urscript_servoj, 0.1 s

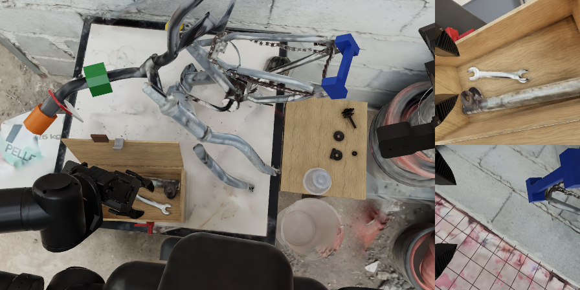R joints 26 -86 -56 -139 21 17 64, 479 -312 504, 89 5 -45, 36 53 76, 73. L joints -141 79 -161 -160 -154 -49 43, 198 206 124, -7 -26 -96, 96 -27 0, 49. Camera 155 13 1051, 22 2 -98, 9 -100 0
servoj([0.4536, -1.5007, -0.9693, -2.4332, 0.3592, 0.2938, 1.1108]) # right
rq_move(59) # right
servoj([-2.4669, 1.3814, -2.8058, -2.7955, -2.6839, -0.8605, 0.7508]) # left
rq_move(122) # left

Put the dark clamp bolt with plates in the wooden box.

servoj([0.2242, -1.2908, -0.6489, -2.4352, 0.2766, 0.4698, 1.2372]) # right
rq_move(120) # left
